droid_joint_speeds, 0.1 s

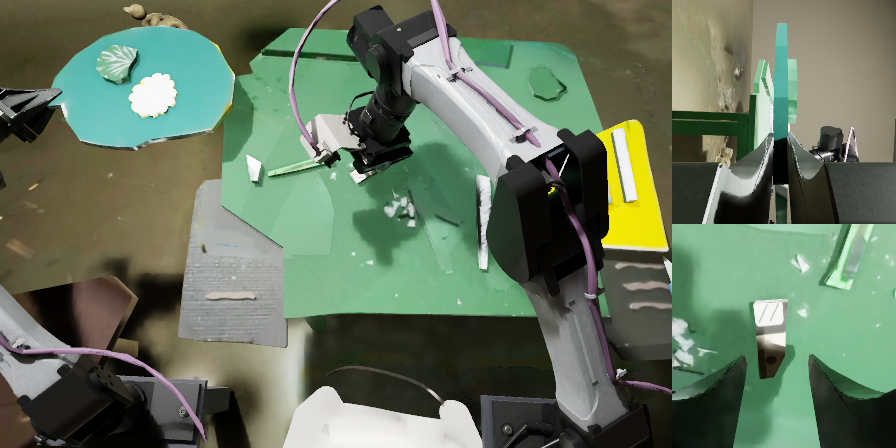R joints 31 144 129 -76 -24 -92, 394 -28 21, -22 34 -91, 83 55 0, 46. L joints 42 150 87 55 77 -83, 479 506 41, 81 -58 -3, 4 0 100, 9. Camera 57 -5 714, 31 4 -95, 5 -100 -3

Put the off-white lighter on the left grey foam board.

[0.02, 0.00, -0.14, 0.12, 0.00, 0.02, 0.46, 0.00, 0.00, 0.00, 0.00, 0.00, 0.00, 1.00]
